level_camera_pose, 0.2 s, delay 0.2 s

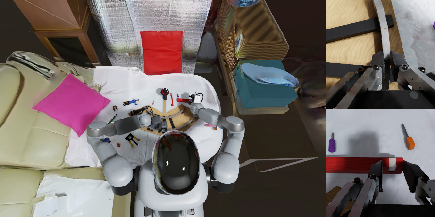R 262 1335 800, 4 72 69, 100 2 -8, 32. L 26 1339 508, 57 82 2, 5 -1 -100, 13. Camera 1396, 0 88 47, 100 1 0
R566834450504572569600502492032 L507835377557582502505499400013

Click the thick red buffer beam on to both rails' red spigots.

R565825451504571570600503492000 L507835377557582503505499400000
